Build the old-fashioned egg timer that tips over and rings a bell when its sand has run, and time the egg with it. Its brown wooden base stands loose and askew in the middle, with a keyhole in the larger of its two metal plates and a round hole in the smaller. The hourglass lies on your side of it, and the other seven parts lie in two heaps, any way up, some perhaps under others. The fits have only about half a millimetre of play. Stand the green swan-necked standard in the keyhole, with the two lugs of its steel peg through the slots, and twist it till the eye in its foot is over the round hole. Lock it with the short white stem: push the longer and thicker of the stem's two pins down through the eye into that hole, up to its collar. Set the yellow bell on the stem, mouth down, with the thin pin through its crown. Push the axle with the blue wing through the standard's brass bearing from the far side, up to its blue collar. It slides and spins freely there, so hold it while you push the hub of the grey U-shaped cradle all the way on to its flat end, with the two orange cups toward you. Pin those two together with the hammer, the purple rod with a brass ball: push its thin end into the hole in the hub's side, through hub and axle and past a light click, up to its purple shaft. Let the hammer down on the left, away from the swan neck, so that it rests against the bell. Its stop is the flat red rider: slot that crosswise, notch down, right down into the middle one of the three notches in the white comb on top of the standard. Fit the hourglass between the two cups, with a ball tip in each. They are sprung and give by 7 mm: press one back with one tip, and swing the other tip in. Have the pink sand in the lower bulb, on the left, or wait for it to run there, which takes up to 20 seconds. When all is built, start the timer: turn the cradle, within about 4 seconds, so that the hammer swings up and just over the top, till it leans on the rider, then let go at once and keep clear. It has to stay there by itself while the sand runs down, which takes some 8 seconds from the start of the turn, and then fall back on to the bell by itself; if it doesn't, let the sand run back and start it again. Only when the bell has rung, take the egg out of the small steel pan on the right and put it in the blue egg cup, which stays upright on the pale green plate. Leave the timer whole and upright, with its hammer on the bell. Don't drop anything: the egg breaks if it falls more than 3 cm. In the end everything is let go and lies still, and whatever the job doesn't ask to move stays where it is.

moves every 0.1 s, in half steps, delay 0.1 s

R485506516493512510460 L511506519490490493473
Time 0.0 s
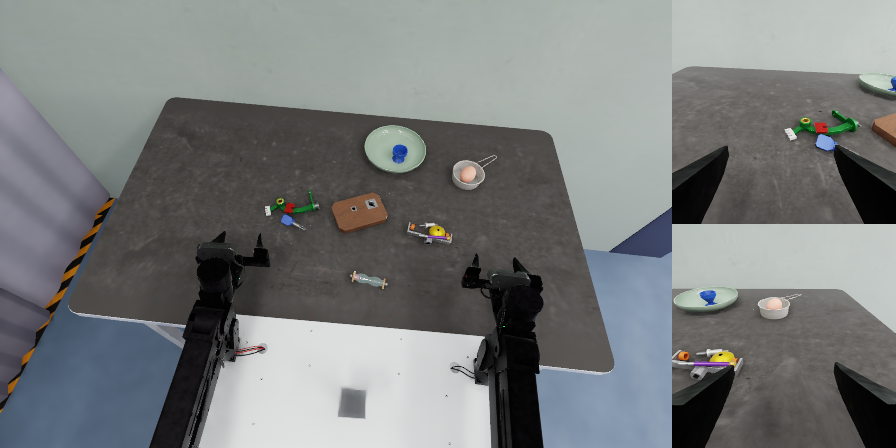C559 R603705351514526595599499486088 L448704365509525596600497492088

R470510531487524519460 L521512536479480488473
R475502536489538523464 L520500548479470483485
R481492540495544522483 L518492553484466481500
R478496539494544525493 L519498551482466480500
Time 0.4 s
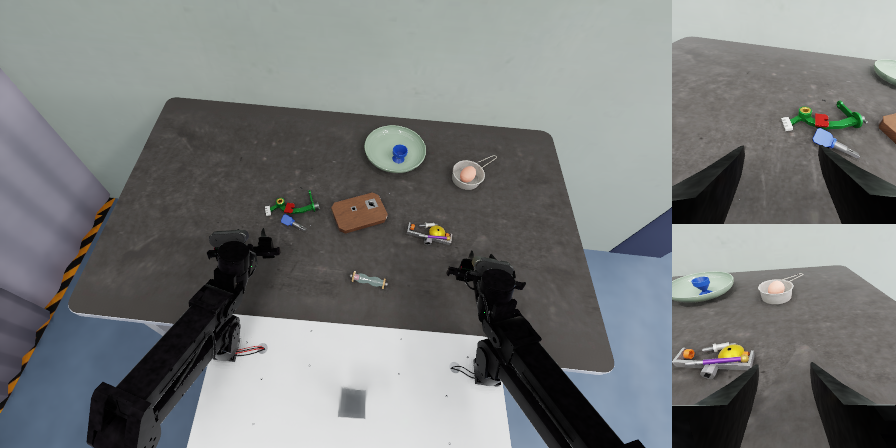C559 R596709355521539590597504475042 L453708371501541591600491503061

R475500536492542526500 L521504545479468479500
R475504531490540527500 L519508542477468480500
R477512526485538525500 L519514537474468481500
R480514523484538523500 L518516534474470481500
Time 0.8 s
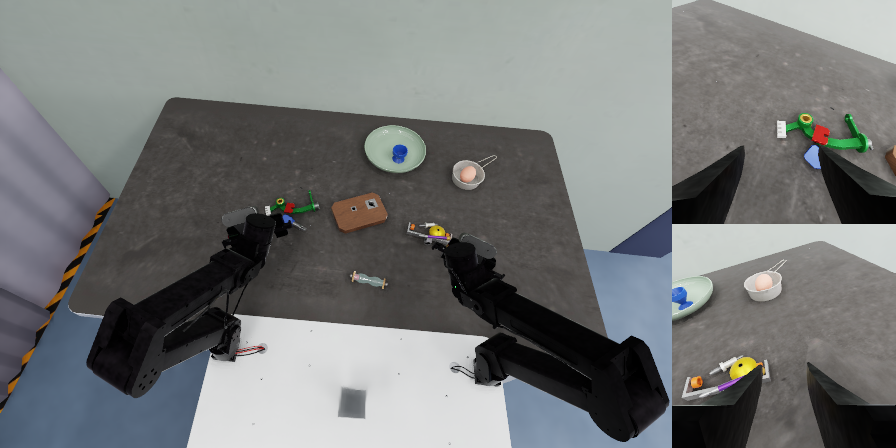C559 R589709363534550580587515453038 L458708380490555583595481523061

R481516520484538523500 L517516532472470482500
R482516519483538521500 L516516530472470482500
R483516516481538522500 L516518526470470483500
R483516515481536522500 L515520522468470484500
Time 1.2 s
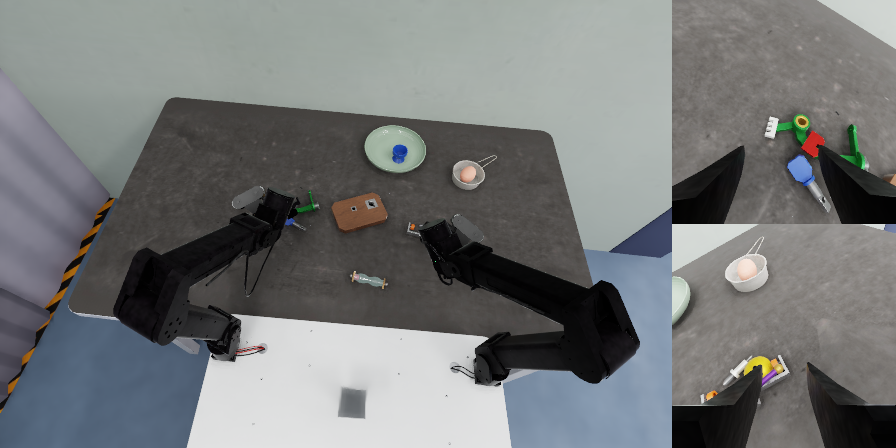C559 R584711368542563565572522434038 L462710388483570570587477544061

R484516512479536521500 L514518520468470484500
R485516511479536521500 L513518518470470483500
R488516508479536521500 L512518516468472484500
R489516505478536519500 L510518513468472484500
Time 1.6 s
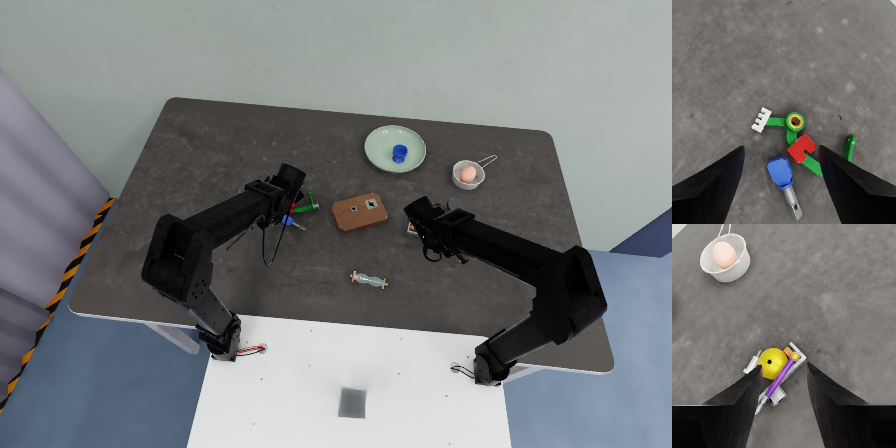C559 R579712373542576548552523418038 L466712393481583553574477563061

R491516504478534519500 L510518511469472486500
R492516502478534519500 L510518508467472486500
R494514501477534517500 L510516507466472485500
R495514498477534517500 L506516504466470485500
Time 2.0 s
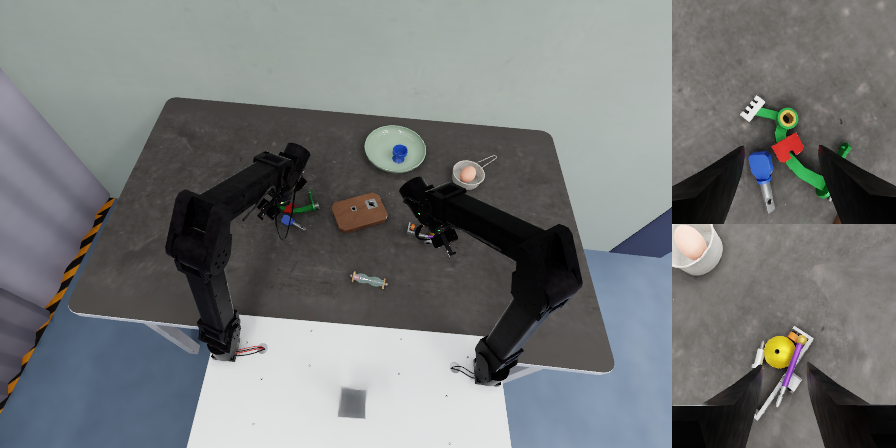C559 R575713376538587531531520407038 L469714398484593534560482578061

R497512495479532516500 L504514500467472486500
R502510490483522510500 L502514495477482493500
R503510492483524510500 L502512495476482491500
R501512493478528515500 L504512498471478489500
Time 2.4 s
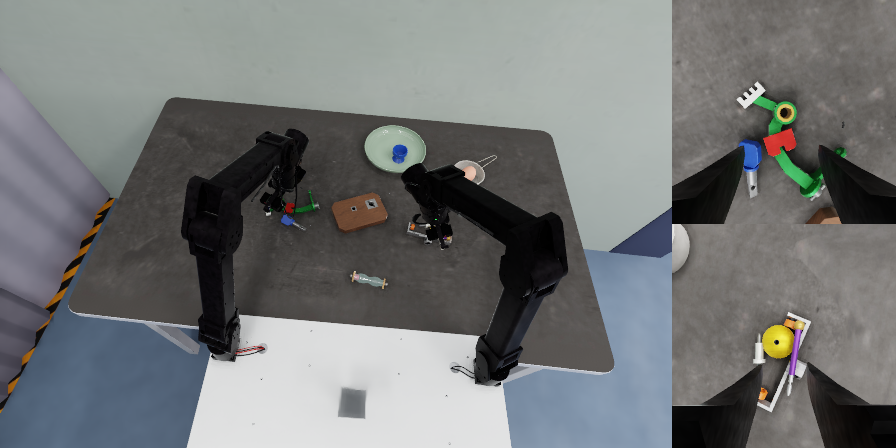C559 R573714377531594517512514402038 L471715400490598518546489588061

R505512491482522508500 L500512496477482493500
R505510487482522508500 L499512487475482494500
R502508490480526514500 L501510493471478489500
R507510490482520508500 L499512494467472486500
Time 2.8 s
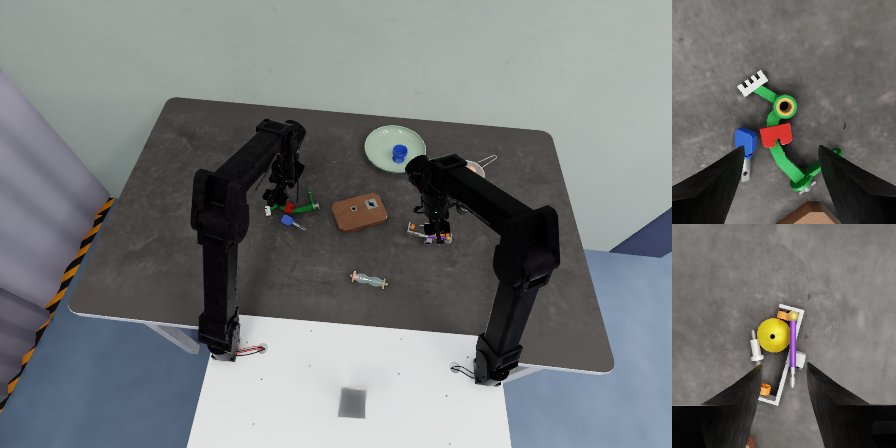C559 R572714378523597506497506400038 L472715402496600504535497594061

R508510488487510501500 L500512487465472485500
R505508487491504495500 L500508485474482492500
R506508489493502494500 L497508484484492499500
R508508490493502494500 L498508486490498502500
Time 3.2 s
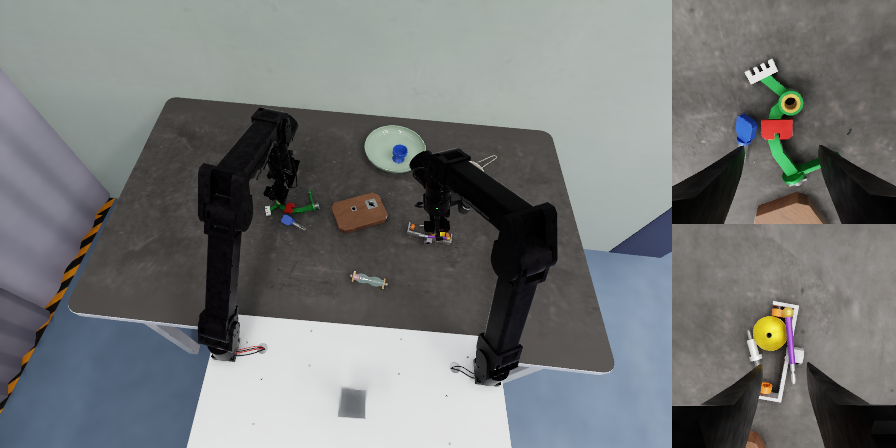C559 R571714378519598501491503400038 L472715402506599490522508597061

R509508491493502494500 L498510490493500503500
R507506492494502496500 L496510491493500503500
R507502497 L496510491493500503500
R504500498 L497506493
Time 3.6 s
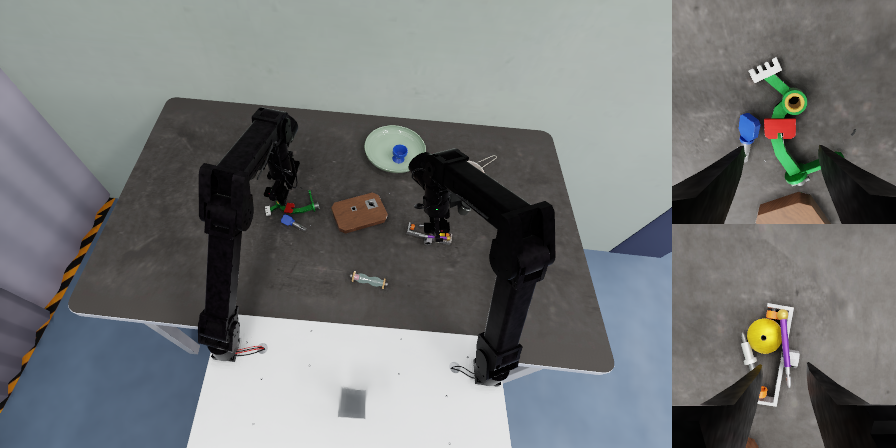C559 R572715376520598498490500400038 L472716401506599488522510597061

L498504496
hold
hold
hold
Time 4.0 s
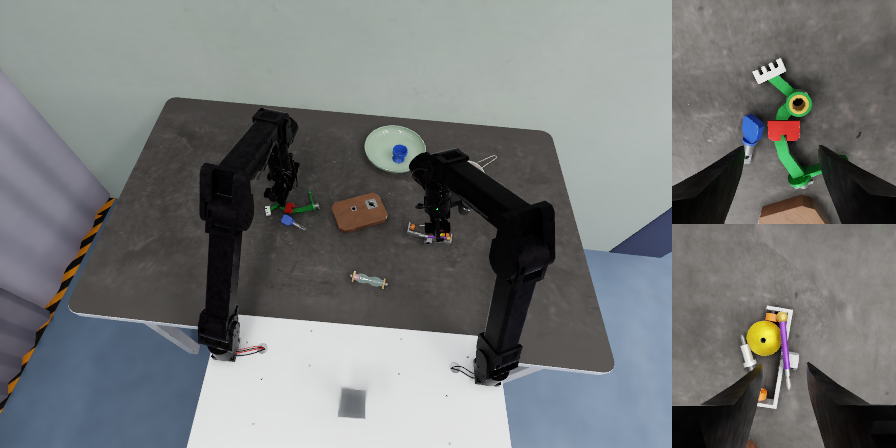C559 R572715376521598497490500401038 L472716401505599487522512597061

hold
hold
R504514498501494506486 L502514499502500504479
R510528498501488513486 L502528499504500505479
R511532499502486514492 L503534501504500505489
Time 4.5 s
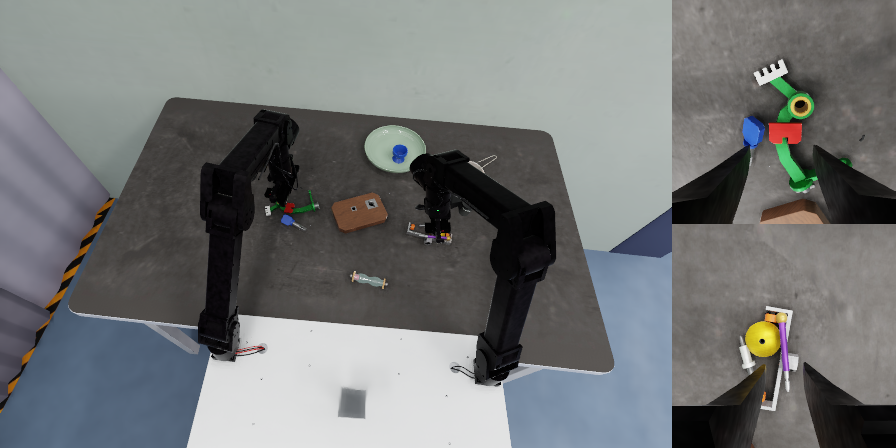C559 R573717376520598497491499400029 L472718400503599486522513597047

R503528503502486514500 L502526504505500502500
R499520503502490510500 L502518504
R499518503502494508500 L502514504
R499514503503496505500 L502512504
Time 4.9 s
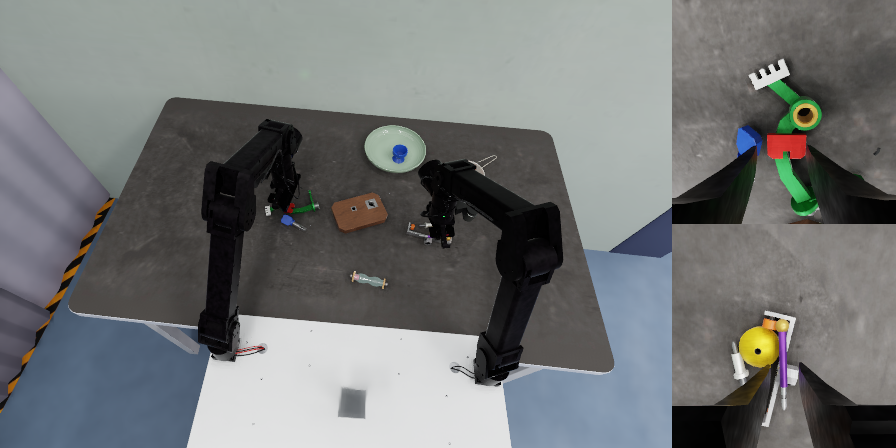C559 R575722376514599499497499400024 L472724399501599487521513597041

R499514503 L501512502
R498516501 L501512502
R498514501 L502510504
R500512500 L502508504
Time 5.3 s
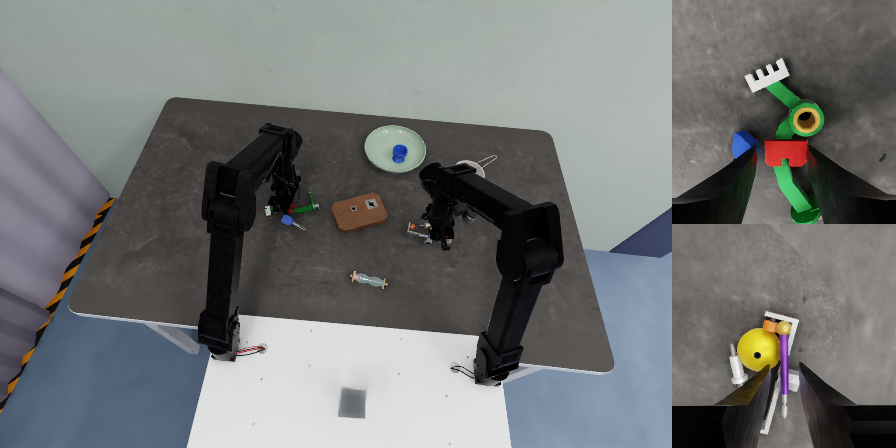C559 R575725376513599500498500400024 L472727399501599487521512597041

R500510500 L501508502
R500508500499498503476 L500506500503500501474
R498506501499498503476 L501502502503500501474
R497504499499498503490 L501500502502500499481
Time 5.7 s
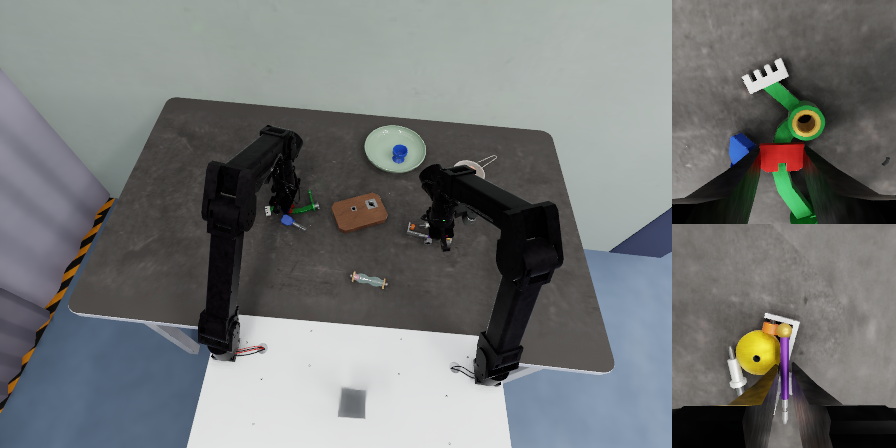C559 R575726376513599500499500400009 L472728399501599488521512597034

R497504499502498504495 L501500502502500499481
R498504501501498502495 L501500502502500499481
R498504501499498503495
hold
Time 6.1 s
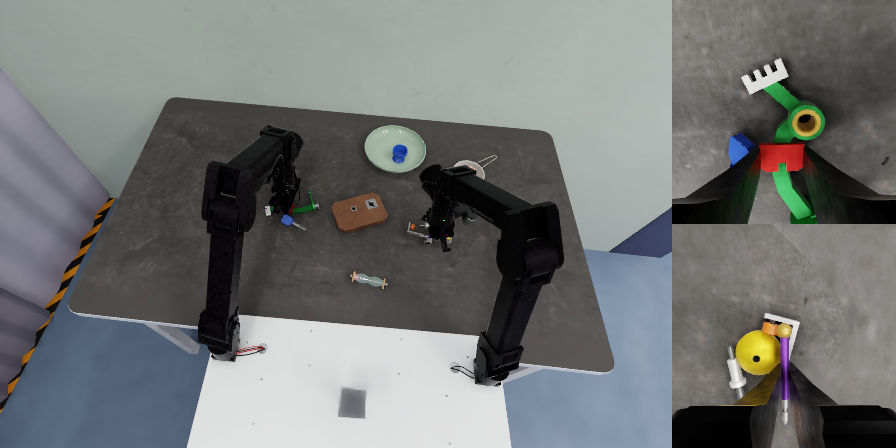C559 R575726376512599500499500400007 L472728399501599488521511597034

hold
hold
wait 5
R499480498 L498478501
R503460497500498500495 L497458503501504502490
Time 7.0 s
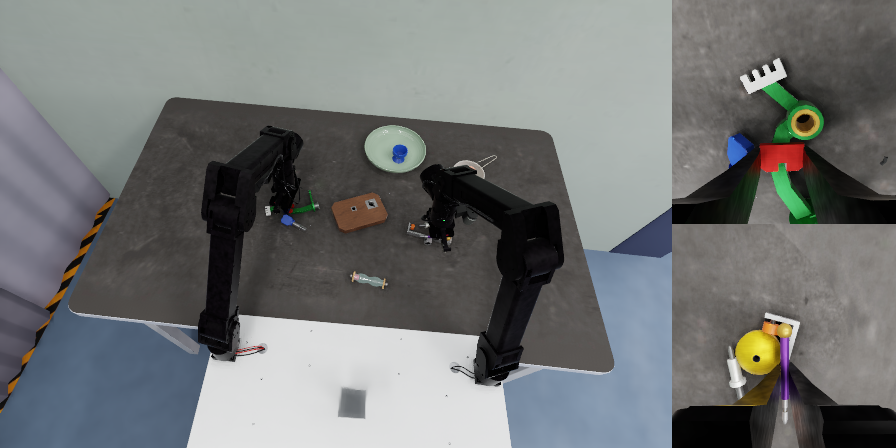C559 R575726376512599500500500400006 L472728400501599489521510597034

R511458486502490495495 L493456510501512502490
R520466477503486492495 L489464514501520502490
R532488465503476488495 L482486524501530502490
R538504458505470487495 L477504531501538502490
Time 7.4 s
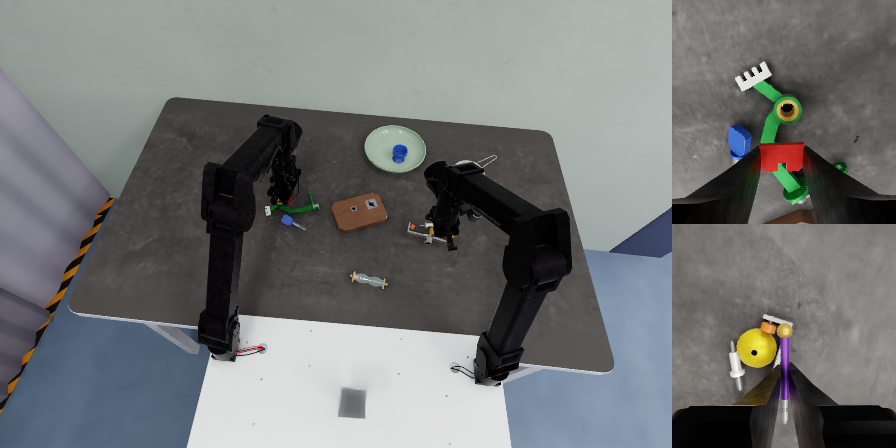C559 R577720373513599501506501400006 L472720403501600492529507595034

R539508465507464486495 L476512533501542502490
R536508472509462485495 L478510534503544503490
R528506480510462484495 L482508533505546502490
R526504484510462484495 L484508532504546500490
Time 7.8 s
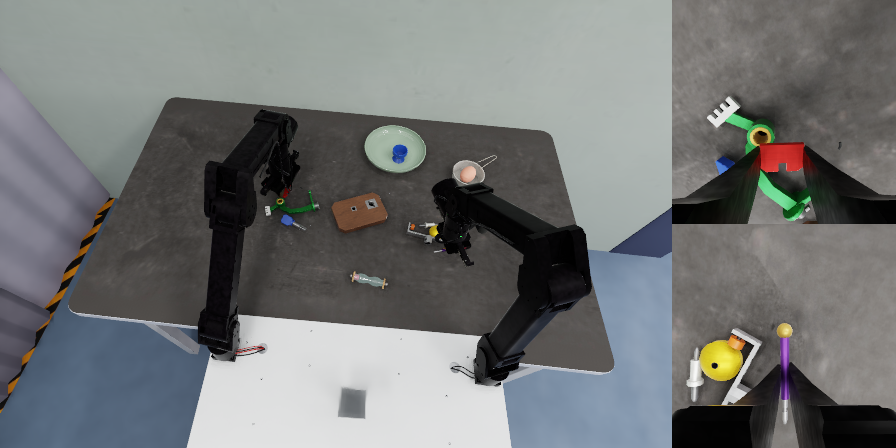C559 R583723364519598507528501404007 L469722410500600495552505585034

R518506492509466485495 L484508532504546500490
R514510498509470487495 L485510529505546502490
R508520503508480490494 L488508526505546502490
R505526506506488493495 L489506523507546501490
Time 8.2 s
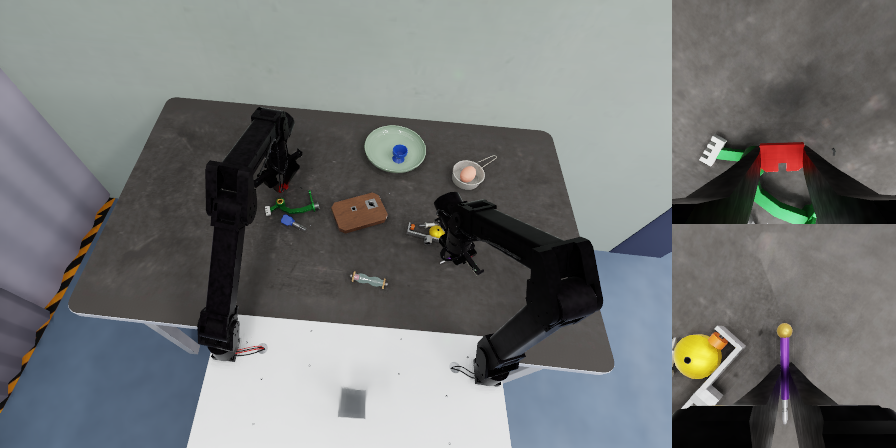C559 R586726361523596514547502412007 L466723415499600498573502568034

R502520508505494496494 L490506520506546499490
R503510507505498496494 L491506518506546499490
R503500507 L493510514504542500490
L496514511504538500490
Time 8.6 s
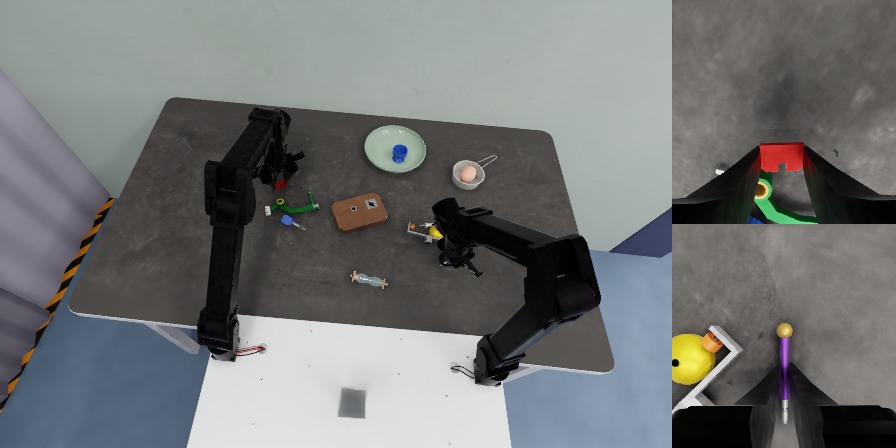C559 R587730362524595517550503413007 L465724419500600502589499545034

L499518507504526498490
L500518504502514499490
L501514506502506499490
L500514504
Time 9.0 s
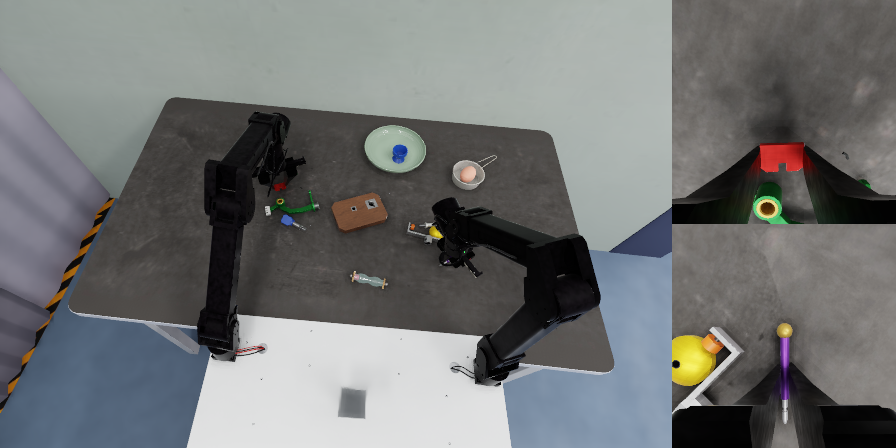C559 R587730362525595517550503413007 L464728419500600503594499533034

L502518504502504499490
L501516502
L500512504
L502506504
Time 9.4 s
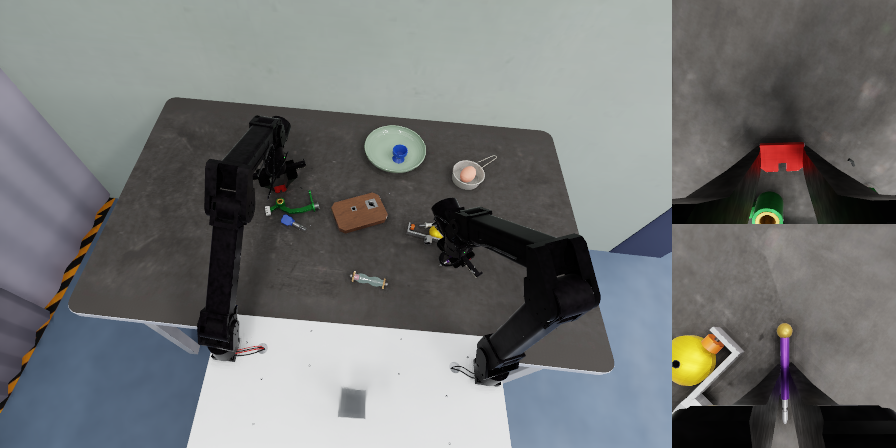C559 R587730362525595517550503413007 L464730419500600503595498531034

L502502504
hold
hold
R500500500500500500514 L501502502500502500514
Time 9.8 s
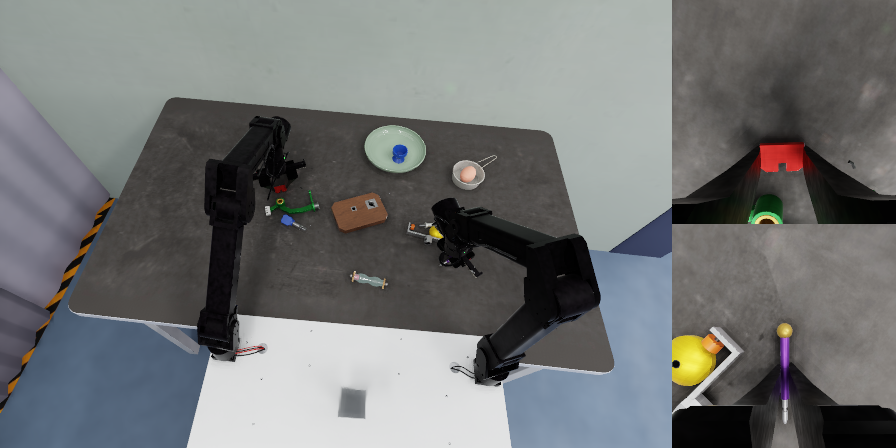C559 R587730362525595517550503413007 L464731419501600504595498531034

R500500500500500500514 L501502502500502500513
R500500500500500500510 L501502502500502500510
hold
hold
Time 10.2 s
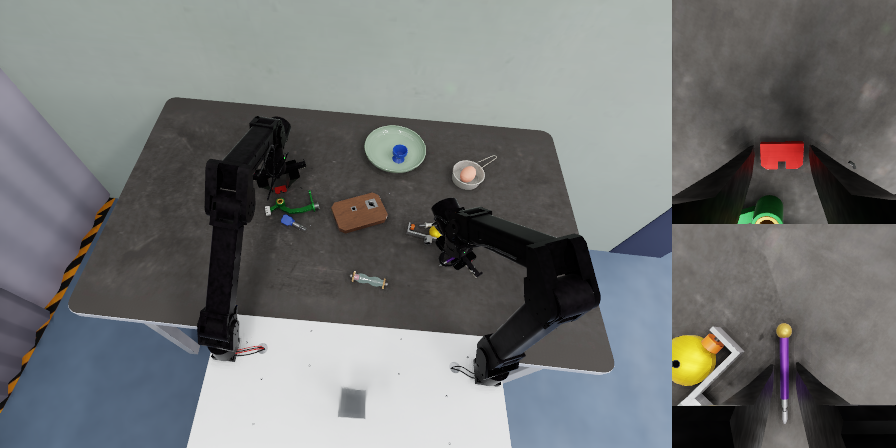C559 R587730362525595517550503413019 L464731420501600504595498531046

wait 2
R494478496500498500500 L500478496500498500500
R488456492 L501456493500496500500
R482446495504490500500 L503448479497488499500
R483450497507486501500 L507452468496482500500
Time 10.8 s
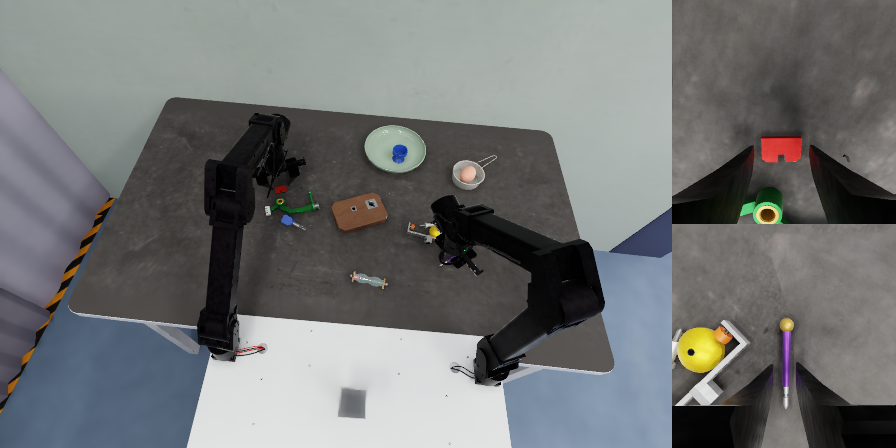C559 R585725362524595519552504415019 L465727419501600504595498532046

R481456502509476500540 L512468455492472497493
R477458508512468501540 L515480447489466496493
R476462511513462500537 L515486447489460496500
R475464514514460502518 L514486449489458496500
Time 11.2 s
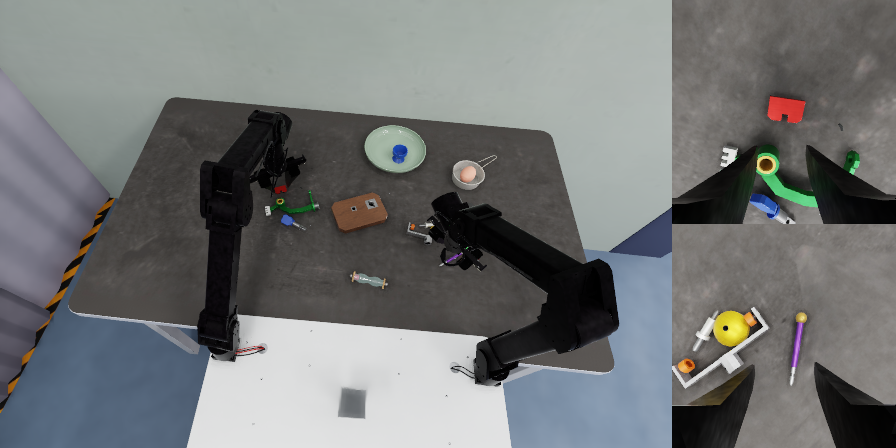C559 R581717362519594529565510425057 L467722412502600500588499547040

R473468513514460502507 L514488454489456496500
R473468513517460503500 L512490459490456498500
R473468513517460503500 L510490465490456498500
R473468513515460504500 L508492470489456496500
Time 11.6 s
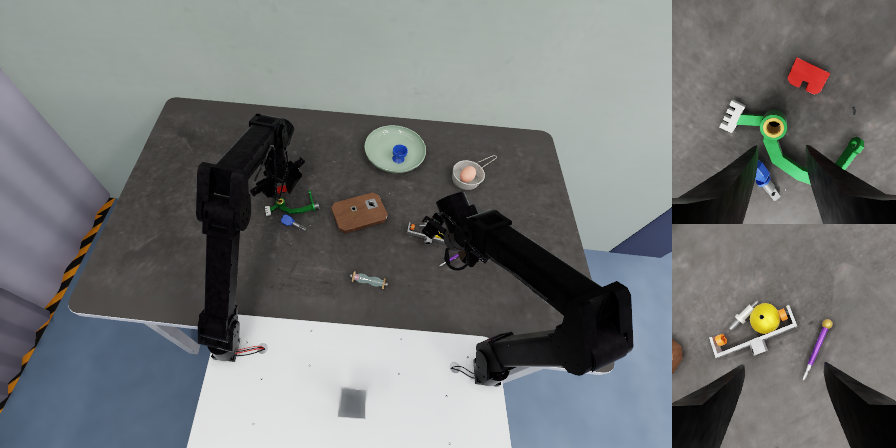C559 R577710364509590542581517444069 L469720404504600494573501568040

R481480511510472502500 L504492480495470498500
R484484509510476502500 L502494486495474498500
R484484509510476502500 L501494488495474498500
R483480510511476504500 L500494487493474499500
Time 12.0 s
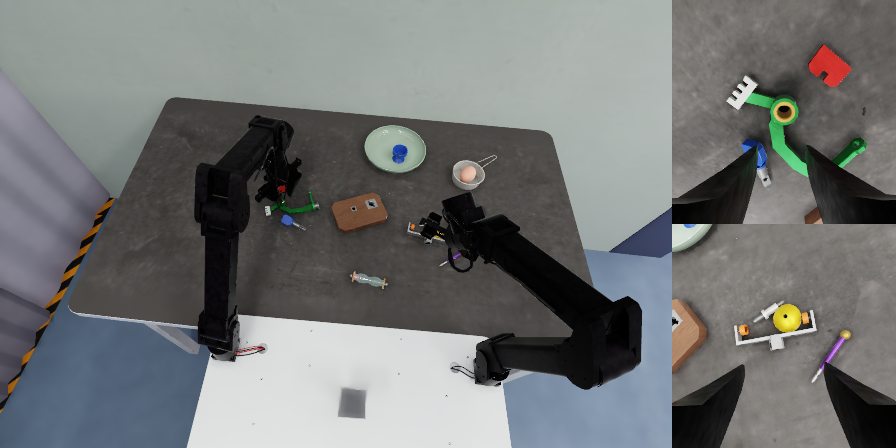C559 R574707365500587548590521461069 L471720401508599491559502580040

R488486508508484503500 L497494488494482501500
R490488507508484503500 L496494491496490500500
R488486508508482503500 L496494495
R486482509510480502500 L496494495
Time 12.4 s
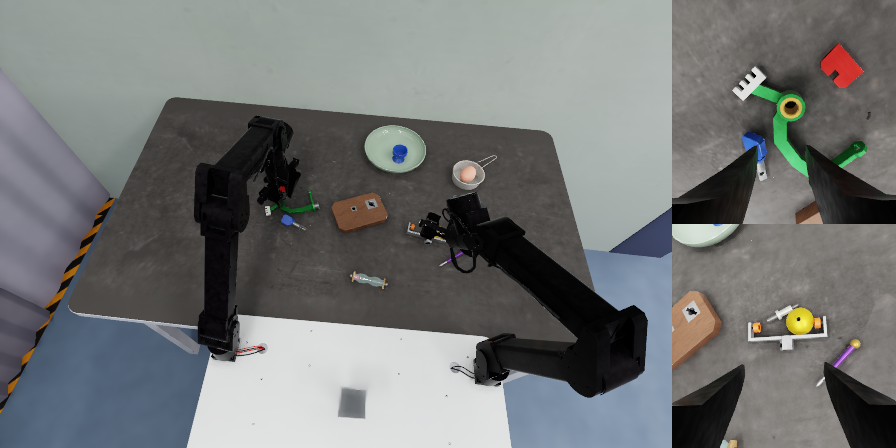C559 R572705366494585552593524473069 L471720400509599490552504585040

R486482509510480502500 L497494495
R488486508508486503500 L497496495
R492492506504492505500 L497496497
R494496505 L497496499
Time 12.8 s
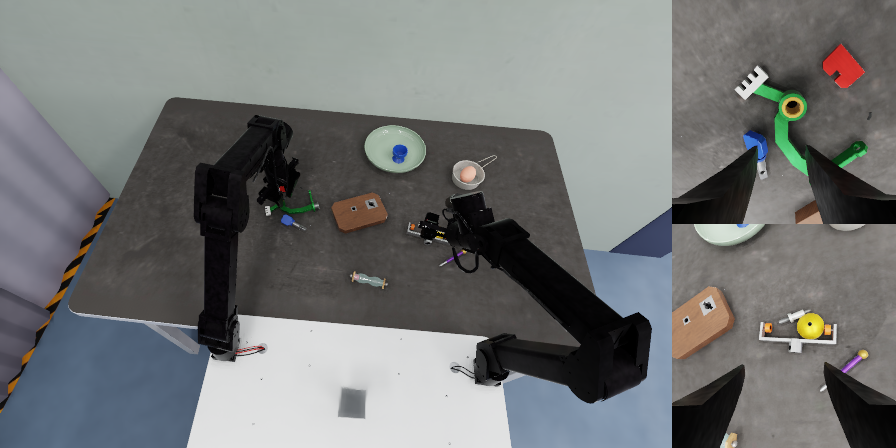C559 R571703366488583554595525483069 L471719400509599489551505586040

R496496506
R496494506
R496496506
R497496503
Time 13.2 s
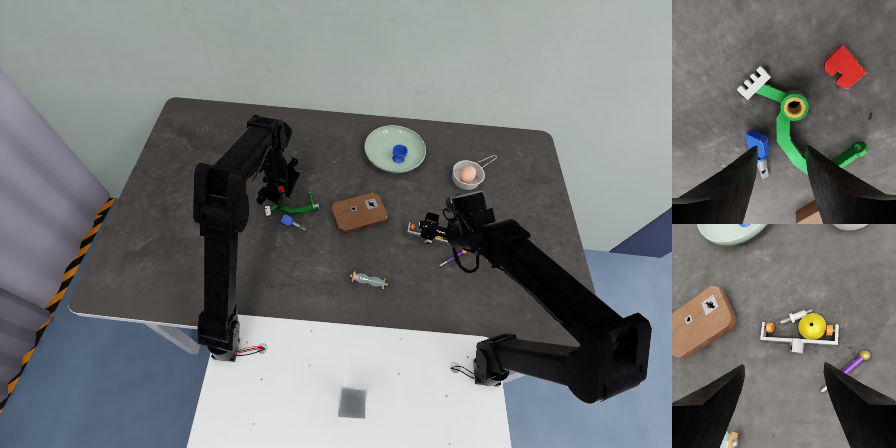C559 R570703366487583554595526484069 L470719400509599489551505586040

R499496503
hold
hold
hold
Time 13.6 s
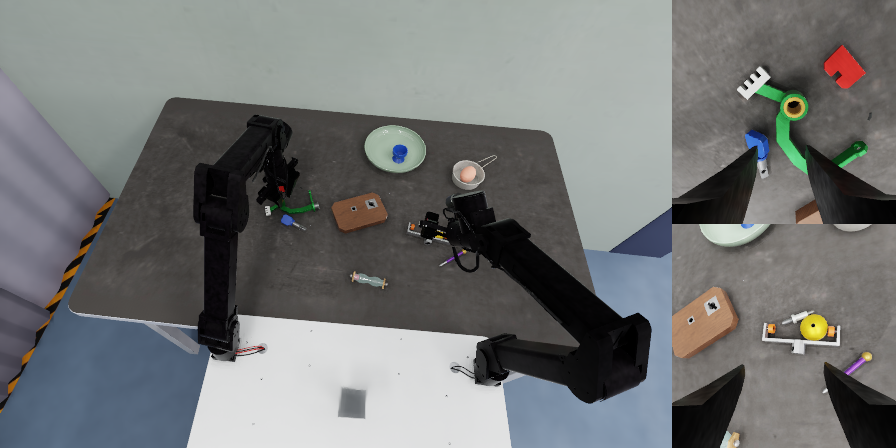C559 R570702367486583555595526484069 L470719400509599489551505586040

L502514499500500500480
L502530499500500500480
L504538498502500499489
L504534500
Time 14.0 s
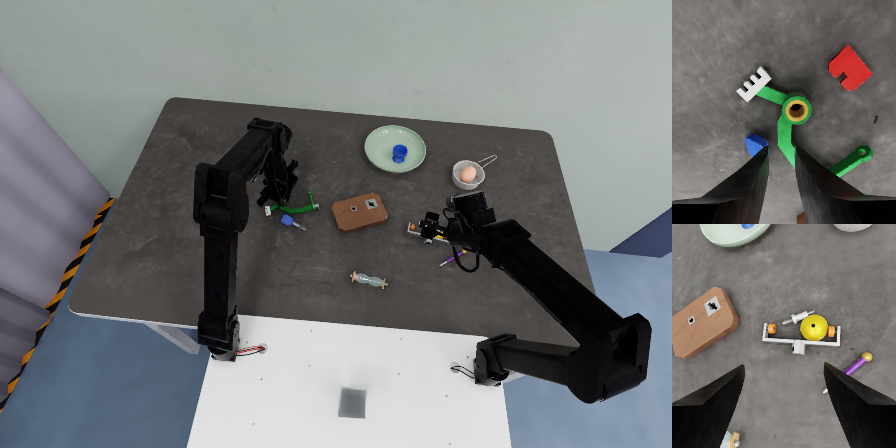C559 R570702367486583555595527484069 L470722399509599489551505586021

L505526502
L505522502
L504522500
L504522500
